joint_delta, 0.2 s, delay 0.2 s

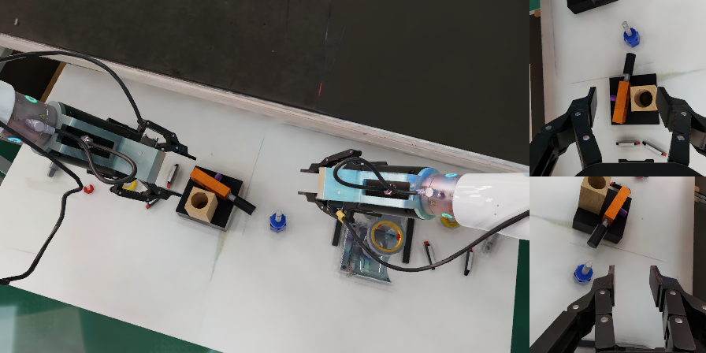R joints 99 -53 -74 66 -69 -63 6, 497 -18 219, 20 67 -71, 94 9 34, 34. L joints -125 40 105 -55 47 79 17, 453 192 259, 15 -55 -82, -94 16 -29, 61. Camera 232 5 931, 34 7 -94, 20 -98 0

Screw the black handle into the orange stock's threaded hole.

R448461512499485548570499 L481510504517478531442501
